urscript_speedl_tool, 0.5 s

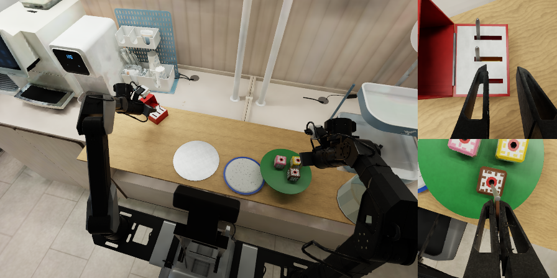R 335 653 372, -5 91 42, 100 1 9, 2. L -269 770 724, 47 69 55, 79 -4 -61, 21. Camera 904, 0 82 58, 100 0 0

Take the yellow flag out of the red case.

speedl(in_tool([-0.014, 0.000, 0.035, 0.00, 0.01, 0.02]), a=5) # right
rq_move(255) # right
speedl(in_tool([0.003, -0.023, 0.014, 0.05, -0.01, 0.04]), a=5) # left
rq_move(194) # left
